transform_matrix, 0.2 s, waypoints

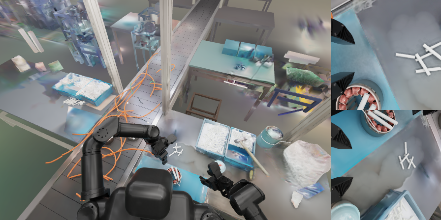R 246 -287 144, 48 33 -81, 57 -82 0, 51. L 342 -6 106, 0 0 -100, -68 -73 0, 51. Camera -53 -64 1149, 62 4 -78, 7 -100 0
right matrix: 0.667 0.570 0.479 0.246 0.465 -0.821 0.330 -0.287 0.582 0.002 -0.813 0.144; gripper: 0.051
left matrix: 0.731 -0.682 -0.003 0.342 -0.682 -0.731 -0.001 -0.006 -0.002 0.003 -1.000 0.106; gripper: 0.051

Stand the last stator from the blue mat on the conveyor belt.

right matrix: 0.572 0.626 0.530 0.230 0.460 -0.780 0.425 -0.325 0.679 0.001 -0.734 0.155; gripper: 0.052
left matrix: 0.736 -0.677 0.001 0.301 -0.677 -0.736 0.001 -0.047 0.000 -0.002 -1.000 0.092; gripper: 0.052
